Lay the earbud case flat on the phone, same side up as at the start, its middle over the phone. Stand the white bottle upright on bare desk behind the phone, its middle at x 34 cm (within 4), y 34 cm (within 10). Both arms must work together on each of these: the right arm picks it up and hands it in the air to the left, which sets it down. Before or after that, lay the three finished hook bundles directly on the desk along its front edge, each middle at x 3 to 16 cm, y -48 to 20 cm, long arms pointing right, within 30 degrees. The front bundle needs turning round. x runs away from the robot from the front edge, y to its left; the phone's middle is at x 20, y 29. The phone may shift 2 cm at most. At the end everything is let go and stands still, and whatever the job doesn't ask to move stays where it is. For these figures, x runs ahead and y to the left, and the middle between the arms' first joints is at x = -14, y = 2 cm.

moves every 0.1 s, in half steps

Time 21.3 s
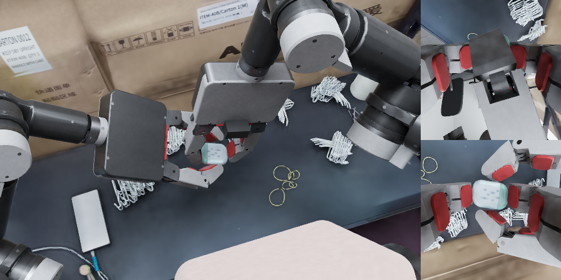C566 R503679321480597487403479488055e572611321 L504680321573567510505481598035e414648266

L499500502500500500507
hold
hold
hold
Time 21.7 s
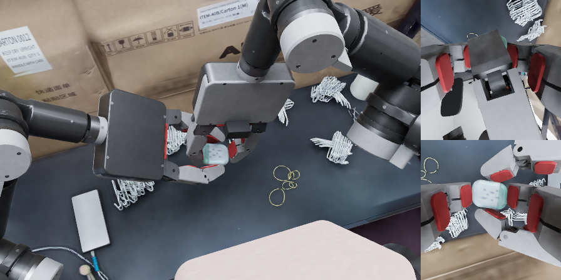C566 R503679320481597486403479488055e572611321 L504680321573567510505480598040e414647266

hold
hold
hold
hold
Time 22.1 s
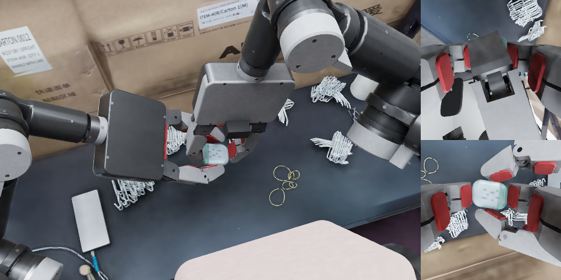C566 R503679320481597486403479488055e572611321 L504680321573568510505481598040e414647266

hold
L500500500500500500507
hold
L500500500500500500508
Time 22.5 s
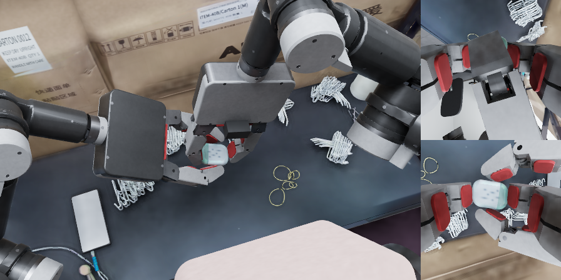C566 R503679320480597486403479488055e572611321 L504680321573568510505481598040e414647266

hold
L500500500500500500506
hold
hold
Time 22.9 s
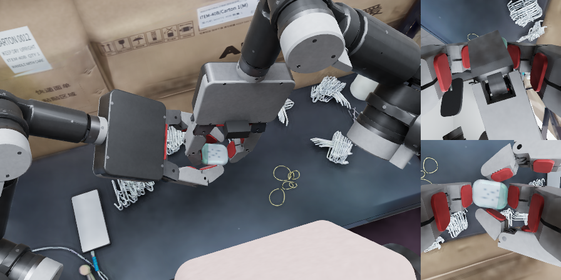C566 R503679320480597486403479488055e572611321 L504680321573568510505481598035e414647266

hold
hold
L500500500500500500506
hold
